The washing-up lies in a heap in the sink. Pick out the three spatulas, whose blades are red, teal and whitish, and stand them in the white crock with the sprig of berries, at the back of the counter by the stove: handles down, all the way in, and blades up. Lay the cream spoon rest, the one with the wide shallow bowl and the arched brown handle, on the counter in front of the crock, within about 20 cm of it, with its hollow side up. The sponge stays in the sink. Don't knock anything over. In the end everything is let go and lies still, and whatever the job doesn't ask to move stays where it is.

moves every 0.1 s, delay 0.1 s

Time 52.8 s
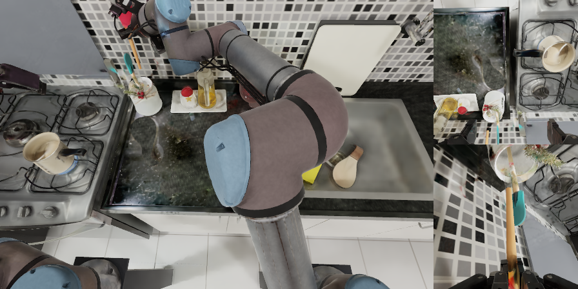C561 R419619424435557550433486427013 L395588334502589545400499505088

hold
hold
hold
hold
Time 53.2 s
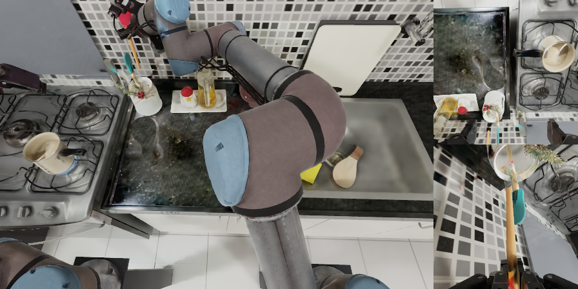C561 R419619425434556550433486427013 L395588334502589545400499505088

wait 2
R500507499
R500515499
R500533499
R500550498
R500563497
R500572495
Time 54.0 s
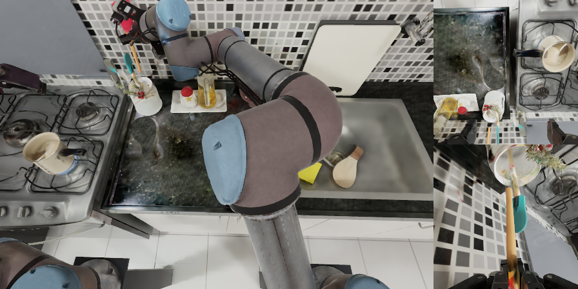C561 R419625424434556550433486427013 L395588334502589545400499505088

R501576494
R501579493
R501573493
R501567493
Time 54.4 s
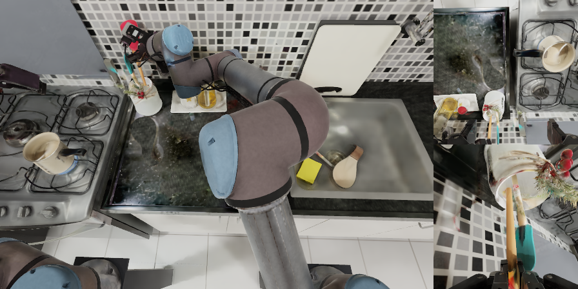C561 R419643423434556550433486427013 L395588334502589545400499505088

R501554494
R501543495
R501533496
R501527497
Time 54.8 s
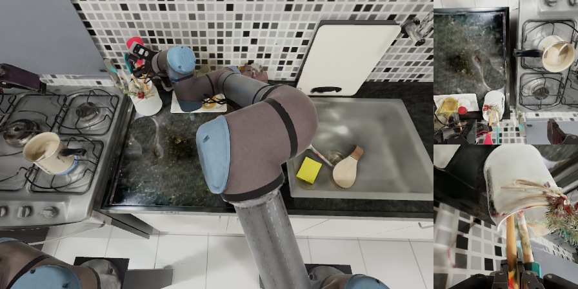C561 R419656422434556550433486427013 L395588334502589545400499505088

R501519498
R501512498
R501507499499500500535
R500504499499500500535
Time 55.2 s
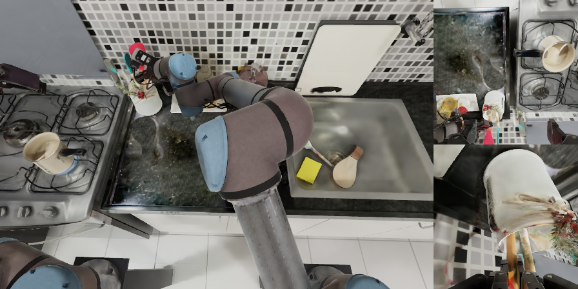C561 R419661421434556550433486427013 L395588334502589545400499505088

R500503499499500500535
R500503499499500500535
R500502500499500500528
R500502500500500500513
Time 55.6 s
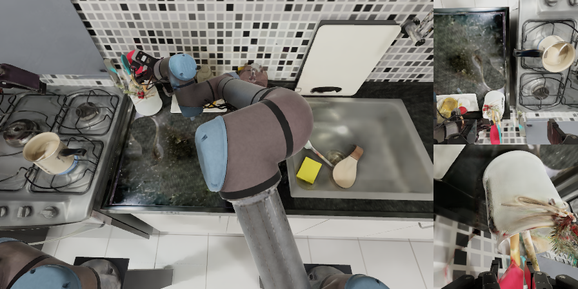C561 R419662421434556550433486427041 L395588334502589545400499505088

hold
hold
hold
hold
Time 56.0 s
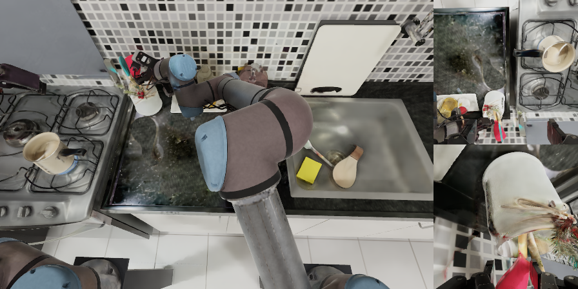C561 R419662421434556550433486428047 L395588334502589545400499505088

hold
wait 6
R505495496
R510491492
R525480481
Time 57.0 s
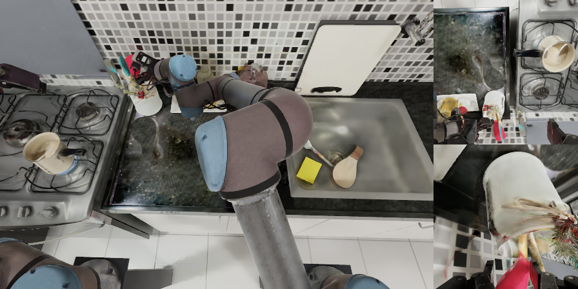C561 R419663421434556550433486428047 L395588334502589545400499505088

R539468472
R557470459498504498500
R571474450496509495500
R581482442494513493500
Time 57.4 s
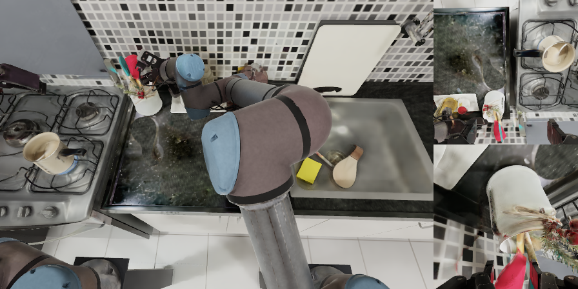C561 R427657415435557550432486428047 L395588334502589545400499505088

R588489438493516492500
R591494435492518492500
R593496434491518492500
R593498434491519492500
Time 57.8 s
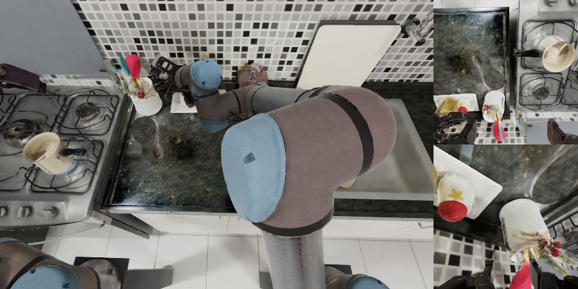C561 R448654400445564554423486438047 L395588334502589545400499505088

R594498434491519492500
R596501436490519492500
R597502439489519492500
R600505444489520493500
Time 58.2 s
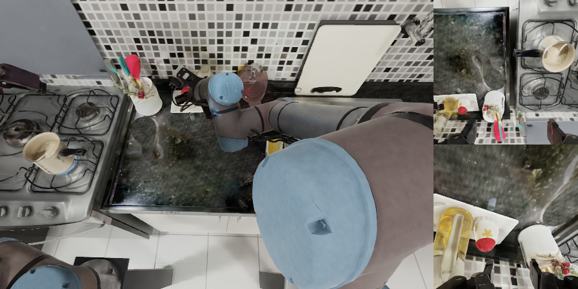C561 R470654384459572556413488452047 L395588334502589545400499505088

R602507449489520493500
R605509456488520494500
R607511461488520495500
R609514468488520495500
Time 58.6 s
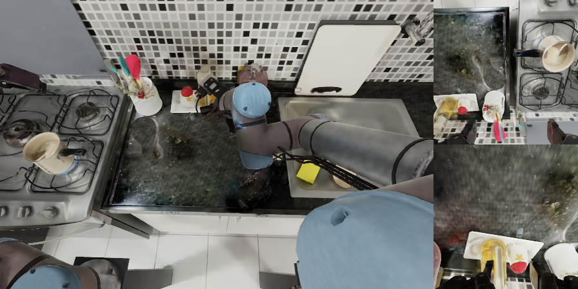C561 R495656372472579555406489468047 L395588334502589545400499505088

R610516474488520496500
R610519481488520496500
R610520487487519497500
R611522492487519497500
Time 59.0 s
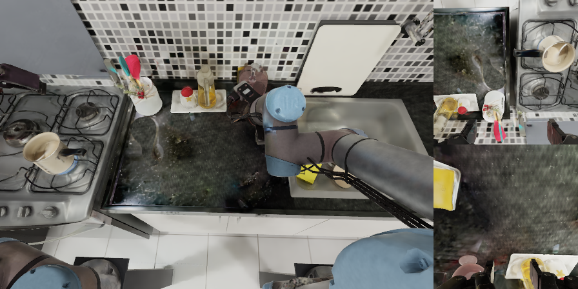C561 R521659365484585550402490485047 L395588334502589545400499505088

R611523495487519498500
R611523497487519498500
R611523498488519499500
R611524498488519499500
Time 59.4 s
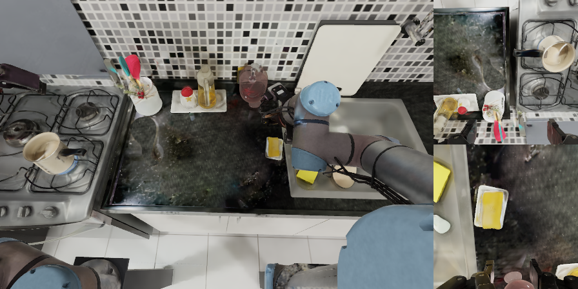C561 R548665364493591542400492502047 L395588334502589545400499505088

R611525499488519500500
R610528499487519500500
R609530499487519501500
R608534499487519501500
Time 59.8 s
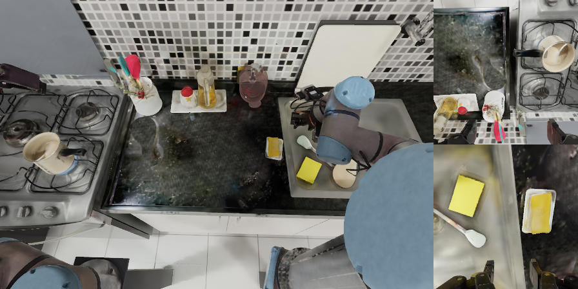C561 R574671363500595533402493519047 L395588334502589545400499505088

R607537500487519502500
R606540500488519502505
R605543500488519503505
R604547499488519503508
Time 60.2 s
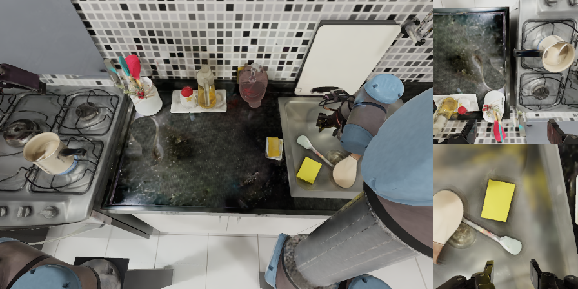C561 R600680363503598522406495535047 L395588334502589545400499505088

R603549499488519504508
R601552499488519504507
R600553499488519505506
R595555499489519505507
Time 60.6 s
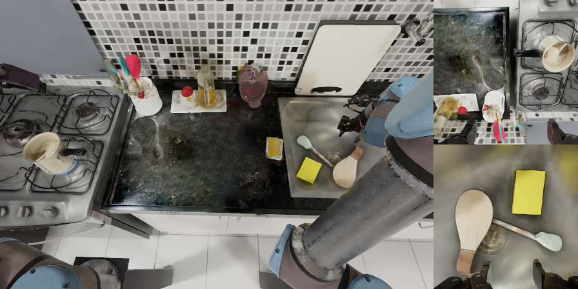C561 R625692363502599512413496550055 L395588334502589545400499505088

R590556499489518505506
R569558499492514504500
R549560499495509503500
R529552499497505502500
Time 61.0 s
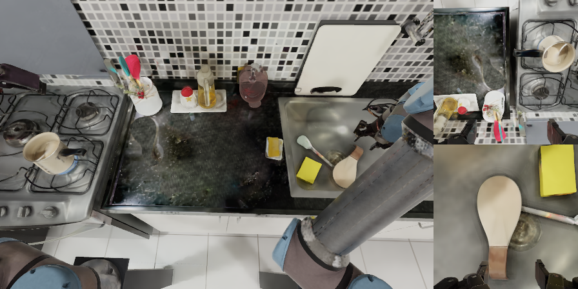C561 R646705362499600503421498562061 L395588334502589545400499505088

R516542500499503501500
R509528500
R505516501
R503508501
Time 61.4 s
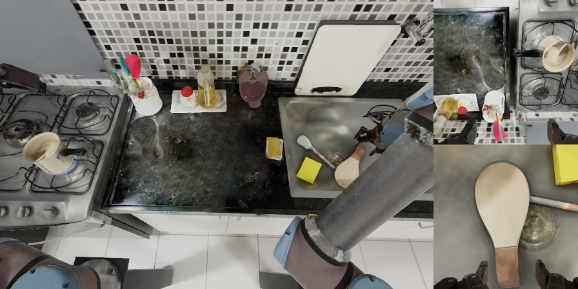C561 R651716362498600501423498564061 L395588334502589545400499505088

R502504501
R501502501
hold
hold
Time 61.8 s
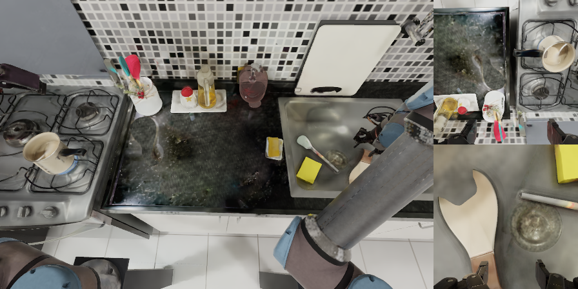C561 R651718362498600501424498565061 L395588334502589545400499505088

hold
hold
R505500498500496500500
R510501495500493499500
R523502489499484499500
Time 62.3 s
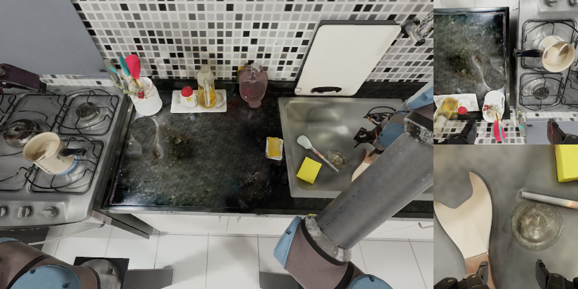C561 R652718362498600501423498564061 L395588334502589545400499505088

R534504483499477498500
R536508482499476498500
R534513483499477498500
R525516488499483499500
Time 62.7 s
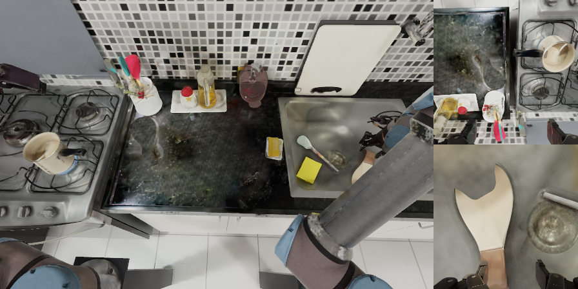C561 R658719359499600501414499552061 L395588334502589545400499505088

R516519492499489499500
R509520495499494500500
R504520497500497500500
R502520498
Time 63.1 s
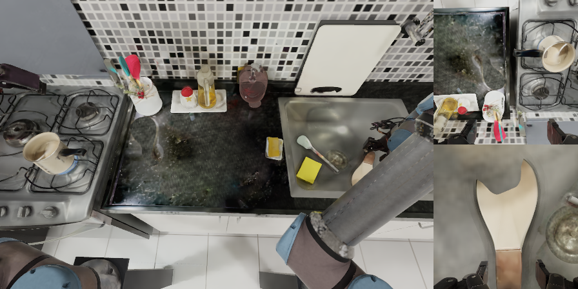C561 R663723356500600500409500542061 L395588334502589545400499505088

R501520499
R500519500
R500518500
R500513500
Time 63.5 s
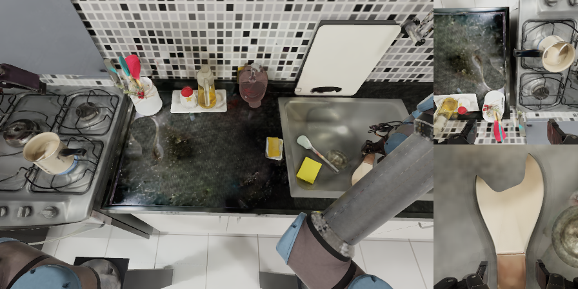C561 R664728356500600500409500541061 L395588334502589545400499505088

R500509500
R500505500500500500460
R500502499500500500460
R499501499500500500460
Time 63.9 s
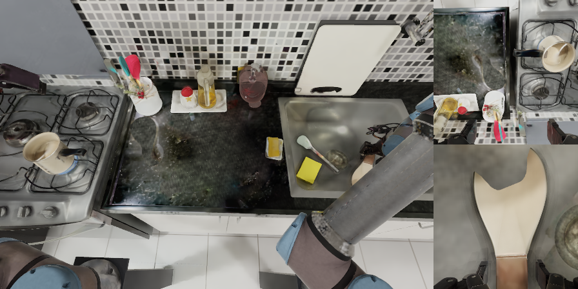C561 R664731356500600500409500541061 L395588334502589545400499505088

hold
R499499499499500500460
R499500499499500500461
R499499499499500500461
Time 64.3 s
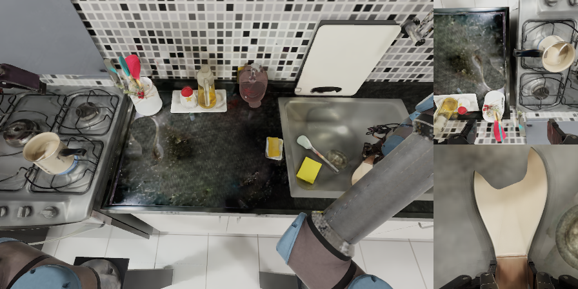C561 R664731356500600500409500541039 L395588334502589545400499505088

R499499499499500500461
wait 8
R499493500
R499486500
R499470500
R500455501
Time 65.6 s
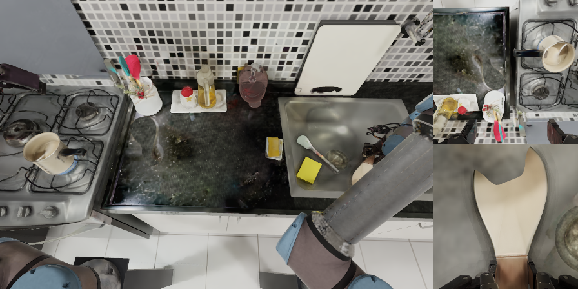C561 R664730356500600499409500541039 L395588334502589545400499505088

R486437502500493500490
R472425502500487500490
R450421504500477500490
R433422504500470500490
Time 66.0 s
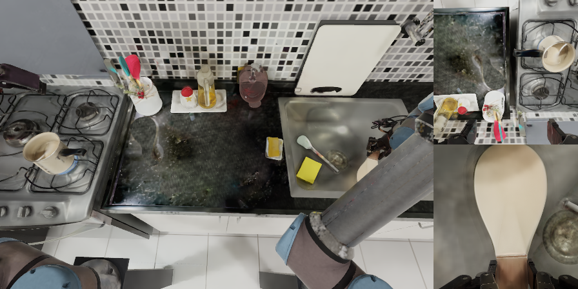C561 R661717356500600499407500537039 L395588334502589545400499505088

R421424505500464500490
R414427505500461500490
R410428505500459500490
R408429505500459500490
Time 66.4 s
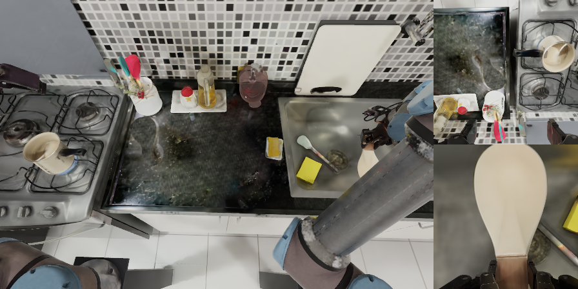C561 R644699358500600500400500510039 L395588334502589545400499505088

R407430505500458500490
R406431504500458500490
R404435503500457500490
R401439502500457500490
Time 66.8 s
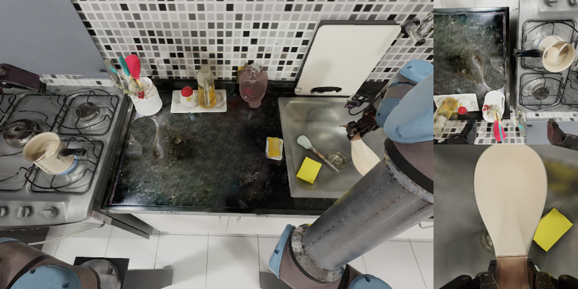C561 R621682360500600500403500475039 L395588334502589545400499505088

R398445501500456500490
R395451499500456500490
R392459497500456500490
R390466495500456500490
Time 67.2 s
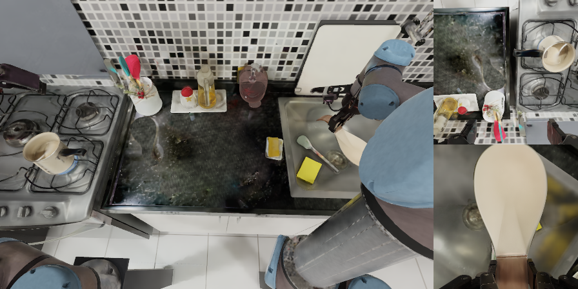C561 R597668361500600500419500442039 L395588334502589545400499505088

R388475493500456500490
R387482492500456500490
R386490490500456500490
R385496488500457500490
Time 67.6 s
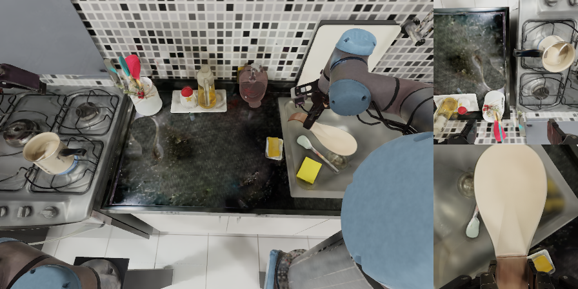C561 R570662361500600500445500416039 L395588334502589545400499505088

R385500488500457500490
R385502487500458500490
R385504488500458500490
R385505488500458500490
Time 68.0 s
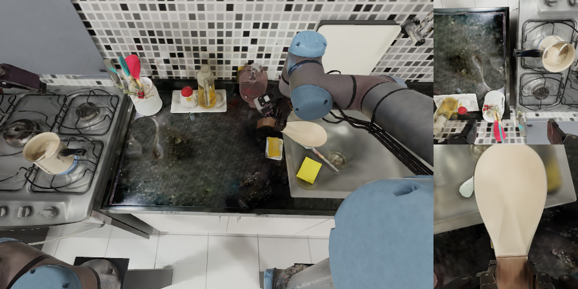C561 R543662358500600499478499402039 L395588334502589545400499505088

R385506488501458500490
R385506487501458500490
R385507487501458500490
R385507487500458500490
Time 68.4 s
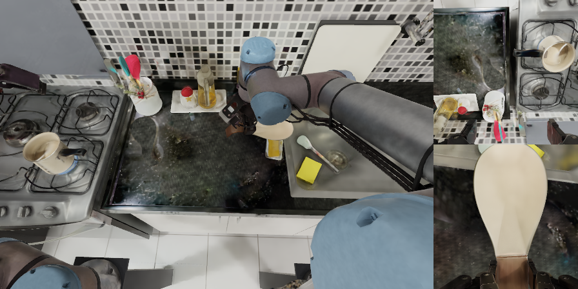C561 R515664356500600500513500401039 L395588334502589545400499505088

R385507487500458500490
R385507487500458500490
R385507487500458500490
R385507487500458500490
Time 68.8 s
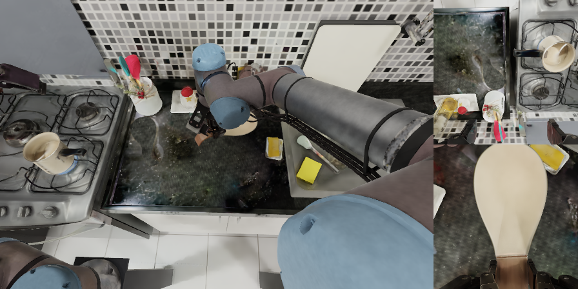C561 R487665354500600500547500412039 L395588334502589545400499505088

R385507487500458500490
R385508487500458500490
R386514492500461500490
R388521496500464500490
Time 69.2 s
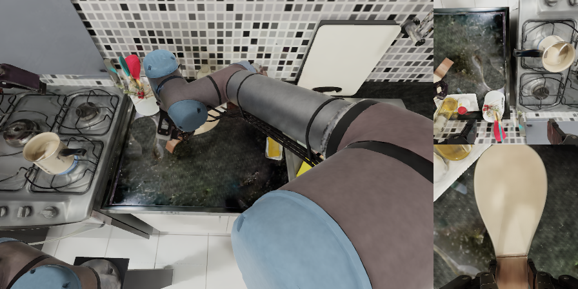C561 R460668352500600500574500433039 L395588334502589545400499505088

R394533504500474500490
R400543511500483500490
R414545514500491500490
R427545516500496500490
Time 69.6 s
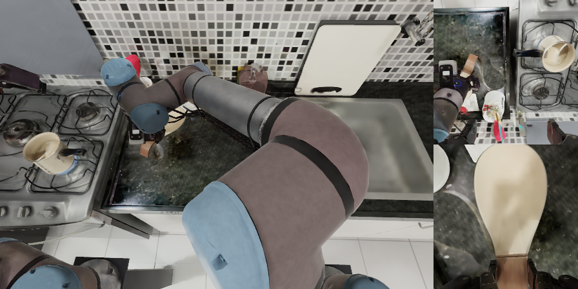C561 R434675353500600500588500453039 L395588334502589545400499505088

R445537513
R459529510
R474519506
R485511503
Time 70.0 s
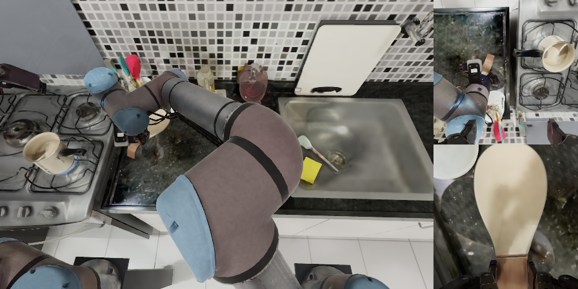C561 R420684357500600500589500455039 L395588334502589545400499505088

R492505501
R496502500
R498500500
hold
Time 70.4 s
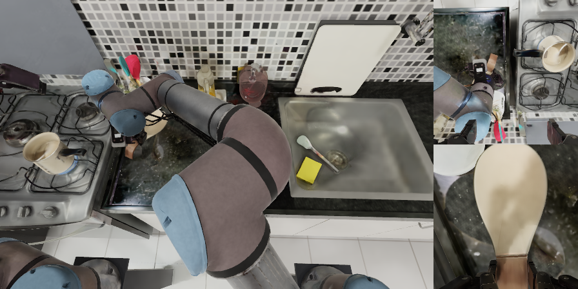C561 R417686357500600500589500455039 L395588334502589545400499505088

hold
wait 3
R500505500
R499510500
R499518500
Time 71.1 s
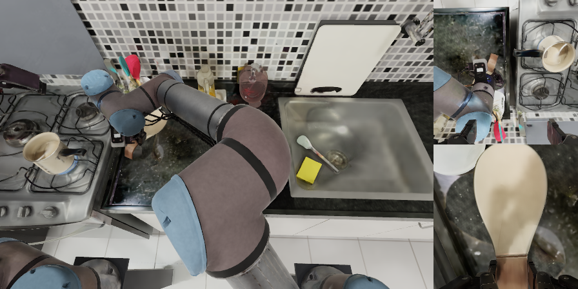C561 R417686357500600500589500455039 L395588334502589545400499505088

R499524500
R500524500
R500522500
R500518500
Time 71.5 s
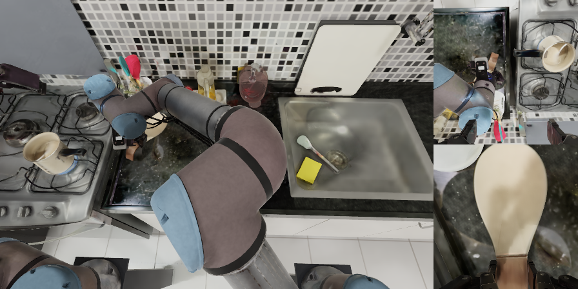C561 R416691357500600500589500455039 L395588334502589545400499505088

R500516500
R500511499
R501508499
R501505499500500500521
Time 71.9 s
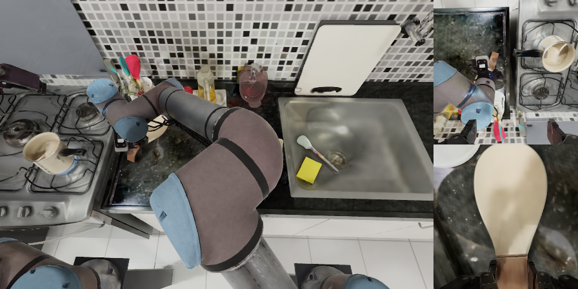C561 R416694357500600500589500455039 L395588334502589545400499505088

R501503500500500500521
R501502500500500500521
R501502500500500500521
R501502500500500500519
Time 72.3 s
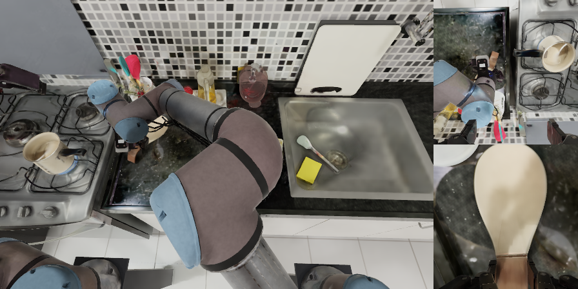C561 R416695357500600500589500455048 L395588334502589545400499505088

hold
hold
hold
hold
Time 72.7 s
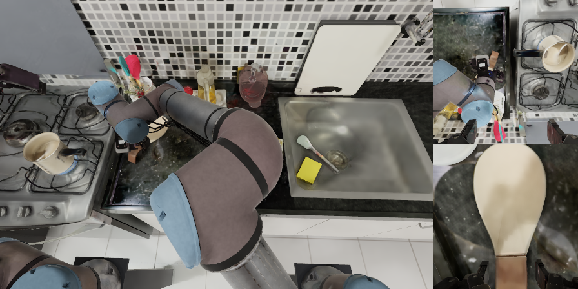C561 R416696357500600500589500455059 L395588334502589545400499505088

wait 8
R499492500
R499485500
R504464501
R508444501
R533439503502508499500
R557442505504516498500
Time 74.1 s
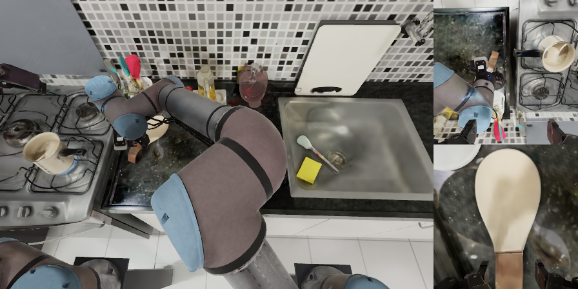C561 R417691357500600499589499455059 L395588334502589545400499505088

R580451506505523497500
R595460507506527496500
R603465508506529496500
R607468508506529496500
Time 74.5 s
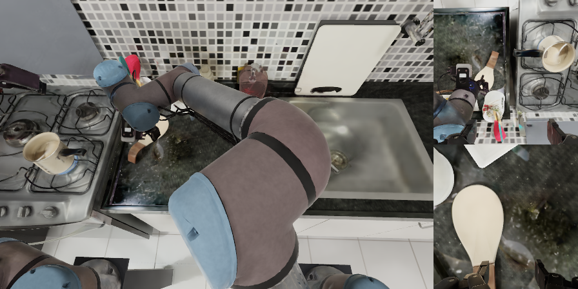C561 R434677359503600503581499441059 L395588334502589545400499505088

R609470507505529495500
R610471507505530495500
R611474506505530495500
R612476506505530494500
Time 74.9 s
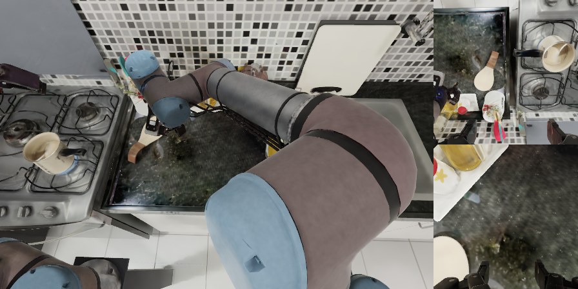C561 R460670360508600505564499423059 L395588334502589545400499505088

R613480505504530494500
R613484505504530494500
R613488504503530493500
R614492504503531493500
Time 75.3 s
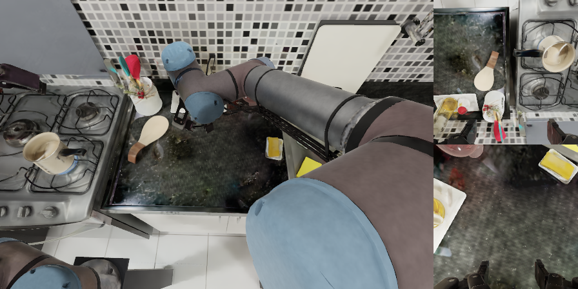C561 R487665362514599506542499409059 L395588334502589545400499505088

R614497503503531493500
R614501502502531493500
R613506501502530493500
R613510500501530493500
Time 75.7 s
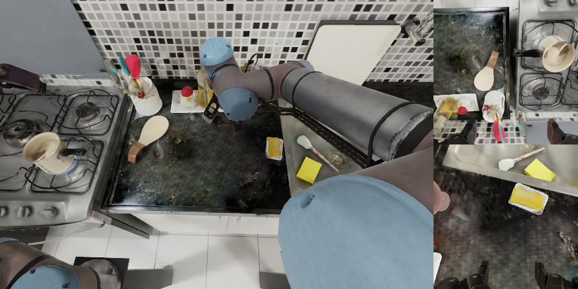C561 R515664363522598503518499402059 L395588334502589545400499505088

R613513500501530493500
R613515499500530493500
R613516499500530493500
R613516499500530493500
